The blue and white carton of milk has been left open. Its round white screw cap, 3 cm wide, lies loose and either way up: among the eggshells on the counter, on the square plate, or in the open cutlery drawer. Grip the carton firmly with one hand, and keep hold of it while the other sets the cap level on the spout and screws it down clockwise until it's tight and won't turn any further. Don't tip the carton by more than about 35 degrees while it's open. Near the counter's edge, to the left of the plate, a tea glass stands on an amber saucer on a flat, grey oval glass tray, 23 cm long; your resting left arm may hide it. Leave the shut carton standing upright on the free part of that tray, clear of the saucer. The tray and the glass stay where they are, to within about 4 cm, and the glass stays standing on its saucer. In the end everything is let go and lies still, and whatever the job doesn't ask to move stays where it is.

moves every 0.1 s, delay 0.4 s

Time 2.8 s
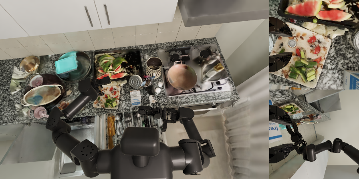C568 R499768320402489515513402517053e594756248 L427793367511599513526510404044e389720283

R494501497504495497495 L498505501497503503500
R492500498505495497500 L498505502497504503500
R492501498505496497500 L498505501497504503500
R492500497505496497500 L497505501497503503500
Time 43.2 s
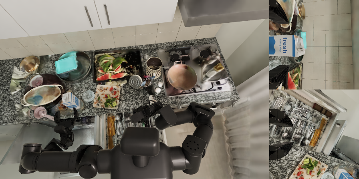C568 R495766306458591499453479586043e594731295 L370767326482508598598499518106e369699243

hold
hold
hold
hold
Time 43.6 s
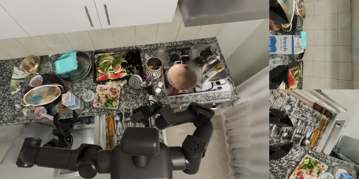C568 R495766306458591499453479586043e594731295 L371765323483510598599499517106e369694249

hold
hold
hold
hold
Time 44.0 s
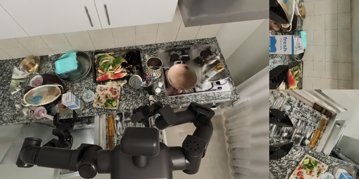C568 R495766306458591499453479586043e594731295 L371765323483509598599499517106e369694249

hold
hold
hold
hold
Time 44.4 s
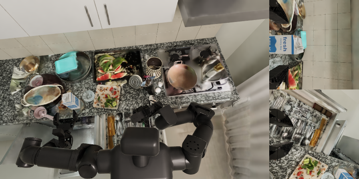C568 R495766306458591499453479586043e594731295 L371765323483509598599499517106e369694249

hold
hold
hold
hold
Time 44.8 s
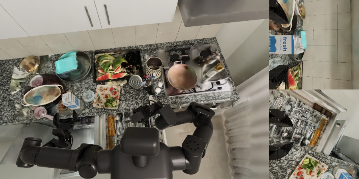C568 R495766306458591499453479586043e594731295 L371765323483509598599499517106e369694249

done
